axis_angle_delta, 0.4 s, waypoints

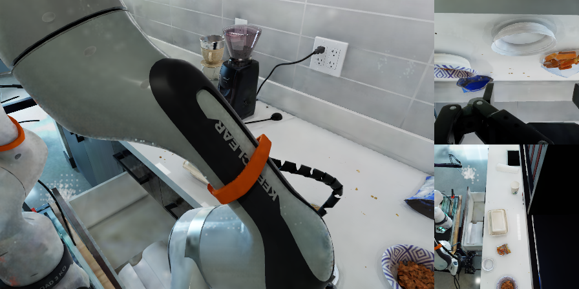R 368 -388 85, 86 1 -51, 0 100 2, 89. Camera 32 -481 576, 57 58 -58, 71 -70 0

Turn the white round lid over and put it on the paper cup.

position: 0.7 -0.5 -5.6; rotation: -0.84 -0.36 0.41 1.6; gripper: 8.8
